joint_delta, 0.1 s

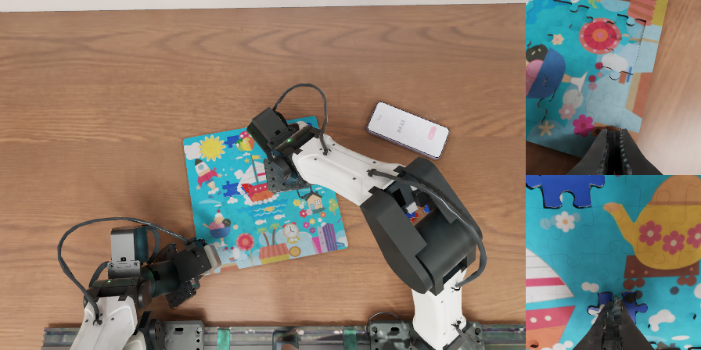R joints 40 119 75 -38 7 29, 324 -17 20, 18 -2 -98, 15 -99 5, 0. L joints 2 55 4 -21 38 61, 138 157 20, 28 -60 -75, -90 -43 1, 0. Camera 27 30 890, 33 1 -95, 0 -100 -2

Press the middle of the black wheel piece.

R500464498500499500500 L501505491484476504500
